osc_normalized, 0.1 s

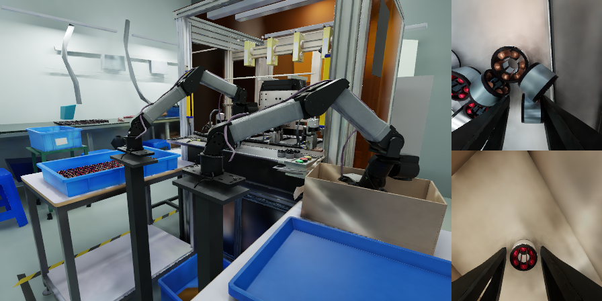R 379 -516 27, 15 30 -94, 89 -46 -1, 48. L 445 74 154, -1 10 -99, 99 -13 -2, 45. Camera -444 -705 376, 71 67 -21, 69 -73 0

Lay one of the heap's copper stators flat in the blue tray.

[0.000, 0.000, 0.000, 0.000, 0.000, 0.000, -0.09, -0.002, -0.001, -0.002, 0.000, 0.000, 0.000, 0.02]
